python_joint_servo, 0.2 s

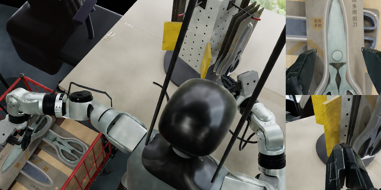R joints -39 -28 10 -30 44 54 13, 319 10 171, 54 82 -18, 83 -56 -2, 0. L joints -24 64 136 40 -10 19 79, -127 480 16, -51 2 -86, -9 99 8, 59. Camera -213 -34 870, 44 27 -86, 52 -86 0
right.servo_j([-0.685, -0.494, 0.175, -0.520, 0.771, 0.946, 0.229])
right.gripper.move(0.000)
left.servo_j([-0.420, 1.108, 2.374, 0.703, -0.168, 0.334, 1.385])
left.gripper.move(0.059)

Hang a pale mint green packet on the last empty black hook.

right.servo_j([-0.684, -0.494, 0.175, -0.522, 0.770, 0.948, 0.229])
left.servo_j([-0.378, 1.117, 2.407, 0.755, -0.178, 0.298, 1.380])
